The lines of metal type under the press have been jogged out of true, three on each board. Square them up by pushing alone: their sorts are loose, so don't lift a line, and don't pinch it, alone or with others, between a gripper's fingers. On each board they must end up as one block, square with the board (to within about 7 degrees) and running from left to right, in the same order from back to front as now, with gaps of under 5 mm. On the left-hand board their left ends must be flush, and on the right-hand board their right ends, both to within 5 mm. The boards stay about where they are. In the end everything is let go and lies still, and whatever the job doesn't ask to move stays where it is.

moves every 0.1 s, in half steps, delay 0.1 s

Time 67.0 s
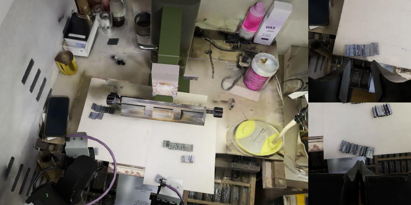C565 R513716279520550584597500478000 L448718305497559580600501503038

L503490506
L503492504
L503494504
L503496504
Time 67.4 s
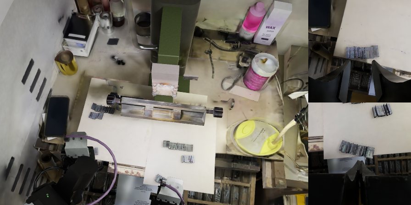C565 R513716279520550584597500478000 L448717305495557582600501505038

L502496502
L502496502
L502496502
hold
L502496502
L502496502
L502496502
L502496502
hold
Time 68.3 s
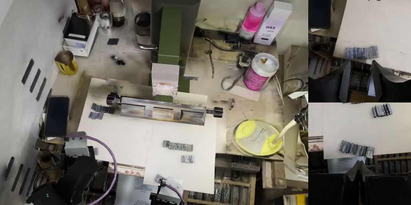C565 R513716279520550584597500478000 L448717306496557582600501505038

hold
hold
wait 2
R505508505 L506508499498504500506
R510516510 L510518500496506501506
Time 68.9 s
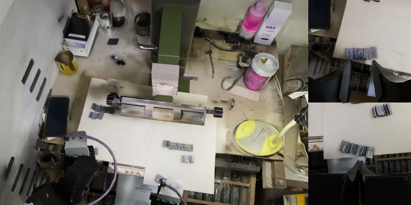C565 R513716279520550584598499478000 L449716306496556583600500505039

R506522509 L510524500496506501500
R491522508501500508500 L508530499496504501500
R479516506502500512500 L505530495
R479514506502500512500 L503532493496504501500
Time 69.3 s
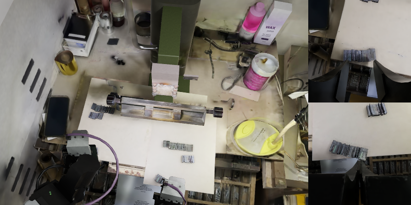C565 R516719279521550584597495478000 L450717307496556583600500505043

R483512505502502510500 L500536490494504503500
R487510504501502508500 L498538488494504503500
R487506504501502508500 L498534486494506503500
R489506504501502508500 L498530486494506503500
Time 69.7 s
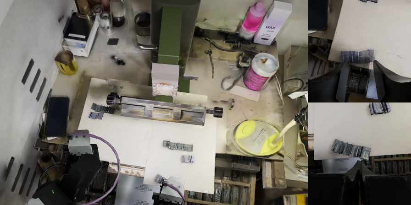C565 R515720279520551584598496479000 L450719308496556583600500505043

R491504508501502506500 L498524490494506503500
R492504514501502506500 L499524494495508505500
R497504517 L498526500492508503500
R497502519 L501526504492508501500
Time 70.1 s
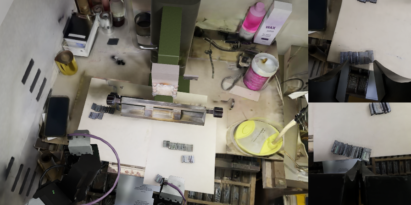C565 R516721280521551583597496477000 L451719308497556583600499504043

R495498519503498508500 L499524508494506501500
R492496522504498509500 L504520511496508501500
R492496524504498509500 L504514513496508501500
R492496526505498507500 L505510515498508502500
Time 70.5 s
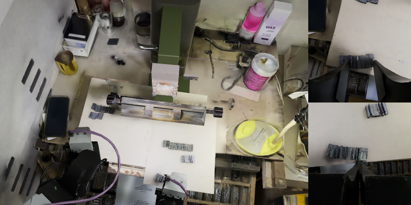C565 R518722282522551583597495477000 L450720310496557582600500505043

R492496526505496507500 L504510511496508503500
R491494528505496507500 L506508509496508501500
R488490526506498509500 L505508503494506501500
R484488525506498509500 L503512495494506503500
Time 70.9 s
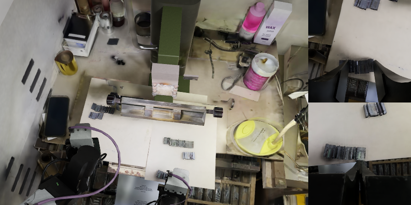C565 R520722285522552583597495477000 L450720313496556582600499505043

R483490517506498509500 L503512491494508503500
R482492513506498509500 L502510489494508503500
R480486504506498511500 L502510489494506503500
R481482495506500511500 L502510489494506503500
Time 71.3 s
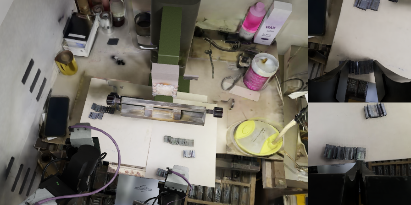C565 R520722287522551583597494478000 L450720313496557582600499505043

R476462492506500511500 L500510490494506503500
R478440490506500509500 L498510490494506503500
R463430496504506511500 L500510490494506503500
R456434502502510510500 L500512490494506503500
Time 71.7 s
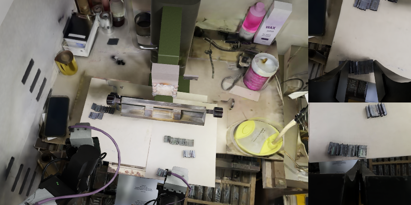C565 R518719285521552583598496479000 L451720313496556583600499505043

R443456512499514506500 L498512490494506503500
R440478515498514502500 L497510492494504503500
R440490517496512503500 L499510492
R457492512497510507500 L497510492
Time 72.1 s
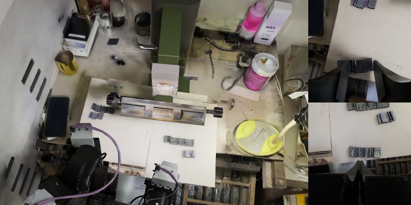C565 R509713287524552582596497474000 L451720313498557582600500502043

R466496516497510509500 L495510495
R476500523497510507500 L495510495
R474504525495512507500 L495508495
R470502524497508509500 L495508495
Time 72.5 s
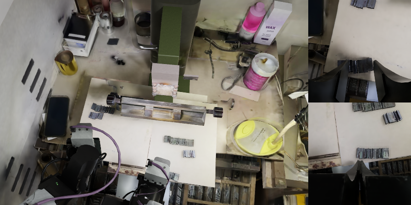C565 R506713290528553580595496469000 L451720313498557582600500502043

R469504520498504511500 L495508495
R472508515500502510500 L495508495
R472512515500500510500 L495508495
R473510511500500510500 L495508495
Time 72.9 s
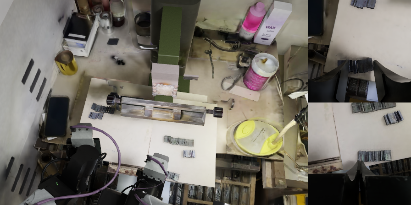C565 R505714292530554579594495467000 L451720313499557582600500502043

R475510510502500510500 L495508495
R479510508502500510500 L495508495
R483510507501500508500 L495508495
R485512505501500506500 L495508495
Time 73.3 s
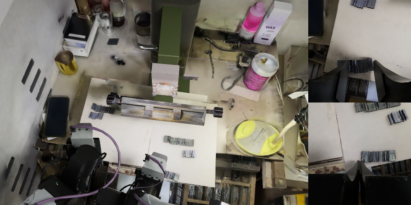C565 R504715292529554579594497467000 L451720313499557582600500502043

R489510504 L495508495
R489510504 L497508494
R489506504501502506500 L497508494
R489506504501502506500 L497508494
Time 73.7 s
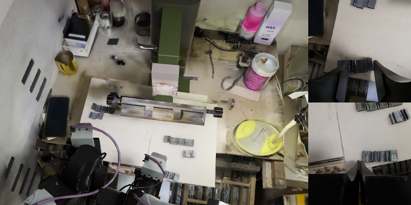C565 R504716292529554579594497467000 L451720313499557582600500502043

R489506504499502506500 L497506494
R489504504501502506500 L497506496
R489504504501502506500 L497506496
R491502504 L497506496
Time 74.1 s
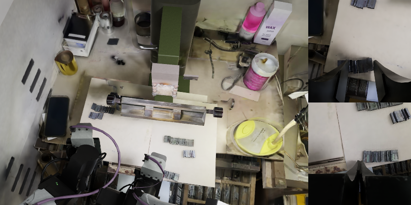C565 R503716293529554579594497467000 L451720313499557582600500502043

R492500501 L497504496
R494498501 L497504496
R494498501 L497504496
R496498501 L497506496
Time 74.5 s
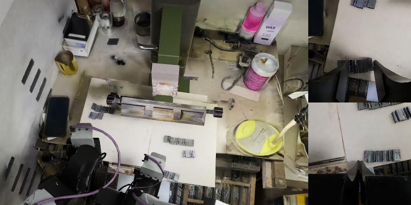C565 R503717293529554579594498467000 L451720313499557582600500502043

R496498501 L497506496
R496496501 L497506496
R496496501 L497504496
R496496501 L497504496
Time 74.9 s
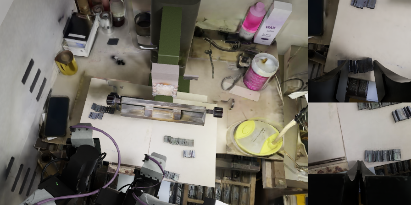C565 R502717293529555579594499466000 L451720313499557582600500502043

R498498500 L497504496
L497506496
L497506496
L497506496
R507486507498496500500 L500496500
R511470516496492501500 L500488502
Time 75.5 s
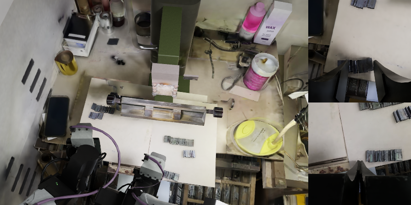C565 R502717293529555579594499466000 L451720313499557582600500502043

R528464530494484501500 L501480504
R542462539494476503500 L501472506
R552480529492470499500 L504464509
R548494518491464497500 L506456513
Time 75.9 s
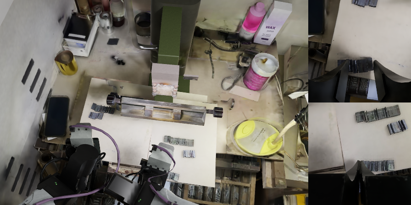C565 R506712297526557578595501468000 L451720312498559581600500502043

R537502512491460497500 L509448519
R534502510492460499500 L512440524508500497500
R533498512492460501500 L515440528511500496500
R531498513492460503500 L520442531515500493500
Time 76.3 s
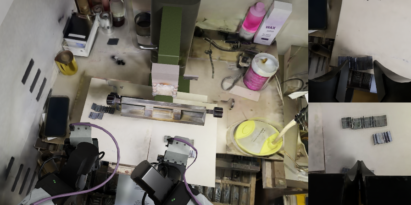C565 R518712300517562577598498480000 L449720310495564576600504502043

R530500511494458503500 L522442535519500491500
R526502510494456503500 L523440537521500490500
R507500507498462502500 L523440537521500490500
R499502508498462502500 L523442537521500490500
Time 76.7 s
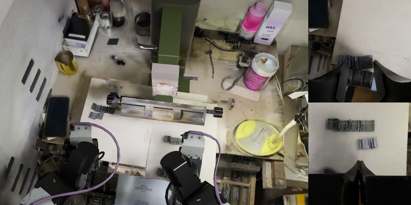C565 R528712301509567574599498490000 L449720310495565576600505502043

R497506507500464502500 L522446535519500491500
R506508509501468504500 L515460528515500493500
R497502509505472505500 L509474519511500496500
R488500510509476506500 L504484513510500498500
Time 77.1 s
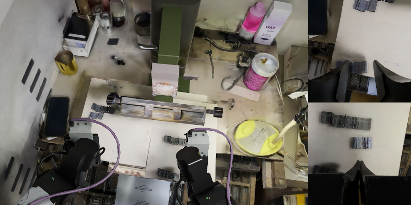C565 R531714301502571570600497500000 L451715313497562579600502502043

R481502509511480506500 L504488509508500499500
R484504511513486506500 L501490508506498499500
R486504515513490506500 L499496506
R489504516513492506500
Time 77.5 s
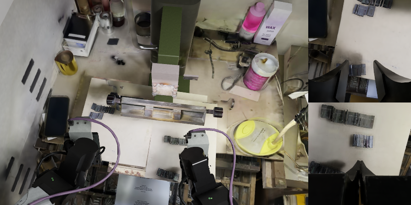C565 R531716300497572569600497506000 L451713314497559581600501503043

R489504516513492506500
R488502514513494506500
R488500514511494506500
R488494514511494506500 L500504498
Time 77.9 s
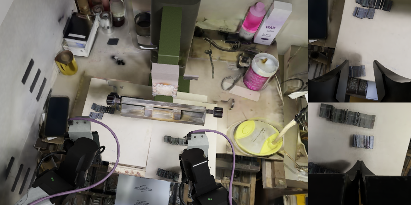C565 R531718300497571570600498507000 L451713315497558581600500503043

R488494514511494504500 L500504498
R490494512511494504500 L500504498
R490494512511494504500 L500504498
R490494510509494504500
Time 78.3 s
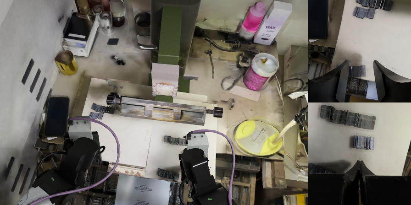C565 R531718301496571571600498507000 L451713315497558581600500503043

R492492510509496504500
R494490509507496503500
R497492507
R499496504
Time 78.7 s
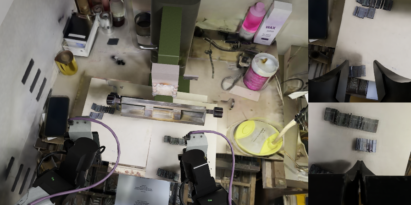C565 R530718302494568573600499509000 L451713315497558581600501503043

R500498500
hold
hold
hold
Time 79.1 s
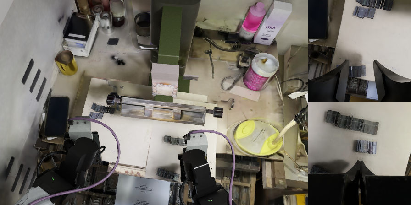C565 R530717302493567574600499510000 L451713315497558581600501503043

hold
hold
R502514498 L487500494498504500460
R502526498 L472498489496508501460
R502532498 L462498482496512501474
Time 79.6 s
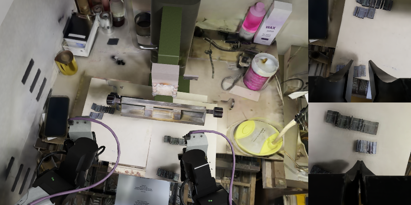C565 R530718302493567574600499510000 L450712315497558582600501503013

R500532502 L457508475490516502500
R497522507 L461524464484522503500
R497516507 L462538458479524506500
R499514504 L472542456478530504500
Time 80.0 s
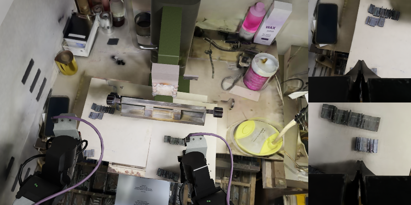C565 R530721302493568573600499510000 L443707316498554584600499504000

R502522498 L480544457480534504500
R501526496 L484546458482536501500
R503526493 L489544459484536501500
R503524491 L504544467486532499500
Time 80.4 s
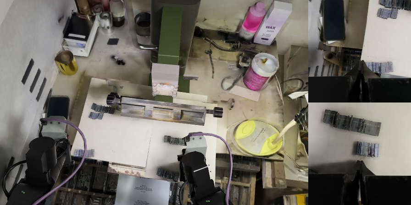C565 R529721304492565576600500510000 L434709313501558581600502498000

R504524487493502497500 L517544473487528496500
R505524485491502497500 L526544477489524496500
R505524485491500497500 L523542480493518495500
R505524485491500497500 L518540485493512495500
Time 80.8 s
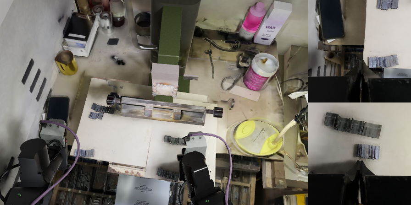C565 R529721304492564577600501510000 L434712311507560579599503490000

R505524485489500498500 L514536489495510495500
R505524483489500496500 L513524496499508496500
R507524482489500496500 L514518498501508496500
R506524479489500496500 L514514498501508496500
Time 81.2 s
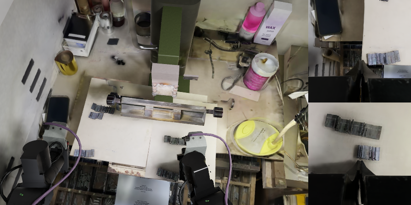C565 R529721305492563577600501510000 L434715309508563577599502488000

R506524475489500496500 L511512496501508496500
R505524473489500496500 L509514496501508496500
R507524468489502496500 L511514496501508496500
R508526466487502496500 L511510496501506496500
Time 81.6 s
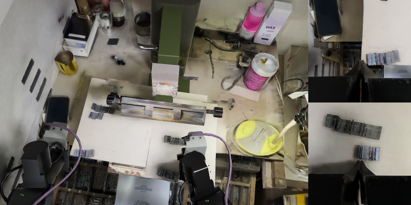C565 R529721305492563578600501510000 L434716309509563577599502487000

R507530462485502497500 L506502501
R507530460485502495500 L505496503
R507530458485500495500
R507528458485502495500
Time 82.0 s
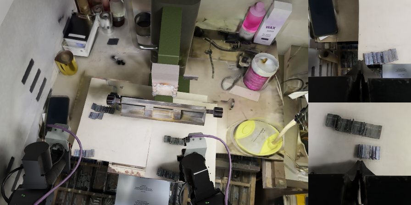C565 R528721304492562578600501510000 L436717309512562577599500485000

R509528458483502495500
R509528458483502495500
R511528457483502495500
R511528457485502495500
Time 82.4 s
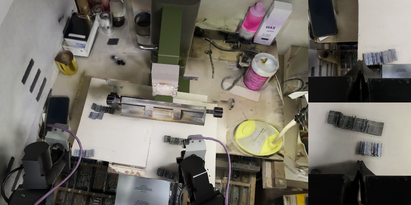C565 R528721303491562578599502510000 L436717309512562577599500484000

R511528457484502493500
R511528457484502493500
R511528459482502493500
R514528463484504493500
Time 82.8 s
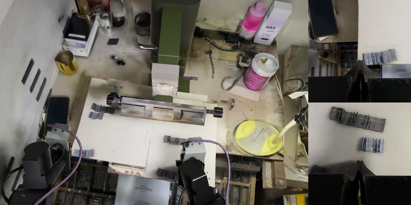C565 R527721301490561578599502511000 L436717309512562577599500484000

R514528465484504493500
R514528467484504493500
R515528469484502493500
R515528469484502493500
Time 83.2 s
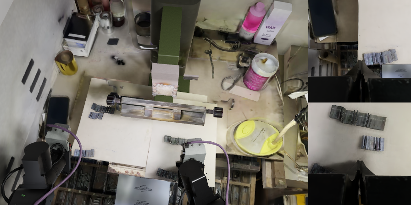C565 R527721300491562578599502510000 L436717309512562577599500484000

R513528469484502493500
R513528471484502493500
R513526473484502493500
R513522479489500494500
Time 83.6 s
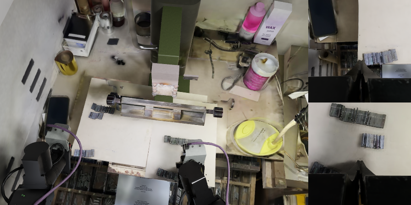C565 R527721300491562578600503509000 L436717309512562577599500484000

R511520480489500494500
R511520480489500494500
R511520482489500494500
R511520482489500494500
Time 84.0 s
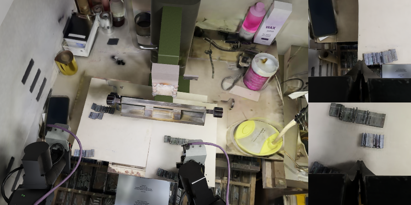C565 R527721299491562578600503509000 L436717309512562577599500484000

R509520482489500494500
R509520482489500494500
R509520482489500494500
R509520482489498494500
R509520482489498494500
R509520482489498494500
R509520482489498494500
R509520482489498494500 L499512504
R509520482489498494500 L498520511498504500500
R509520482489498494500 L498522513
R509520482489498494500 L500518514
R509520482489498494500 L507508515510506498500
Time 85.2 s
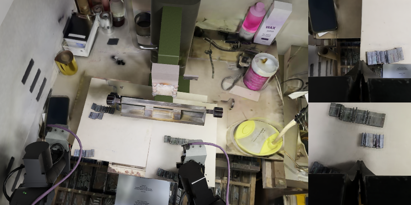C565 R527721299491562578600503509000 L434721308510565575599500487000

R509520482489498494500 L507502517510506500500
R509520482489498494500 L508506511506506499500
R509520482489498494500 L507510507504506499500
R509520482489498494500 L509510503502506500500
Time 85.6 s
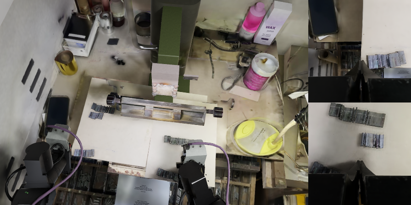C565 R527721299491562578600503509000 L434722310510562578599500486000

R509520482489498494500 L508510499500506500500
R509520482489498494500 L513510496496506499500
R509520482489498494500 L519510495496506499500
R509520482489498494500 L528510495496504499500
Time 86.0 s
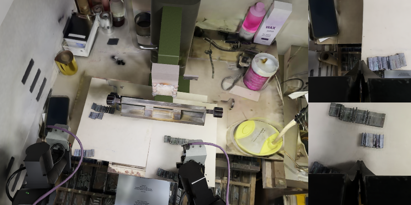C565 R527721299491562578600503509000 L434722311510561579599501486000

R509520482489498494500 L533510494496500501500
R509520482489498494500 L533510492496494501500
R509520482489498494500 L529510493496488499500
R509520482489498494500 L523510494496486499500
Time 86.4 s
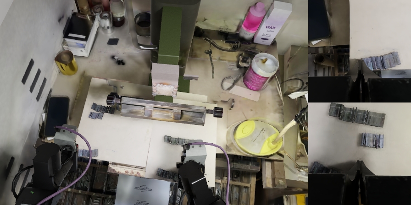C565 R527721299491562578600503509000 L441722311514561578598501482000

R509520482489498494500 L521510494496484499500
R509520482489498494500 L521510494496484499500
R509520482489498494500 L523508494494486499500
R509520482489498494500 L517508493494488499500
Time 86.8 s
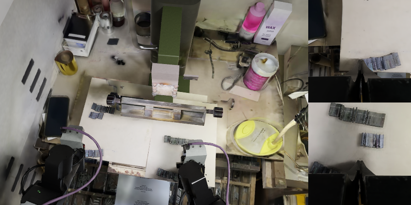C565 R527721299491562578600503509000 L445722311510560580599501487000

R509520482489498494500 L515508493492490499500
R509520482489498494500 L511508492492494499500
R509520482489498494500 L509508492492498499500
R509520482489498494500 L501502492494500499500
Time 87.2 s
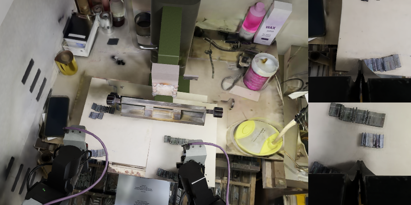C565 R527721299492562578600503509000 L446722311506559580600500492000

R509520482489498494500 L494496491492500501500
R509520482489498494500 L490484490492502501500
R509520482489498494500 L488474488490502502500
R509520482489498494500 L492464491492504501500
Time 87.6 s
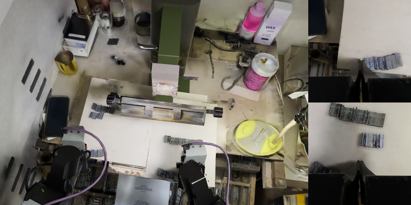C565 R527721299492562578600503509000 L445721310505561579600500494000

R509520482489498494500 L500456498494506501500
R509520482489498494500 L503470491496508503500
R509520482489498494500 L503484485496508503500
R509520482489498494500 L505492481496508503500
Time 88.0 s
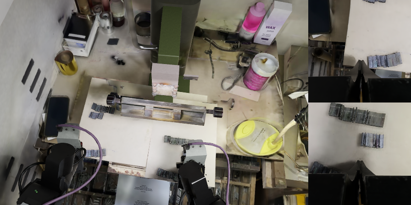C565 R527721299492562578600503509000 L443717309504561579600500495000

R509520482489498494500 L505496485496506503500
R509520482489498494500 L504498489494506503500
R509520482489498494500 L507498493496506503500
R509520482489498494500 L509496494496506501500
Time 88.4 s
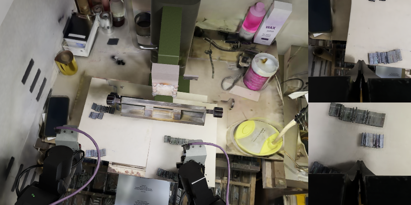C565 R527721299492562578600503509000 L443716308504561579600500495000

R509520482489498494500 L509494496498506500500
R509520482489498494500 L509494496498506500500
R509520482489498494500 L508492501
R509520484489498494500 L507490503
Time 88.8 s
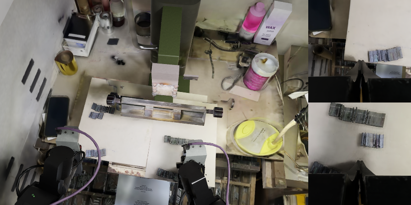C565 R527721299492562578600503509000 L443717307505563578600500494000

R509520482489498494500 L505488505
R509520484489498494500 L505488505
R509520482489498494500 L503494504
R509520482489498494500
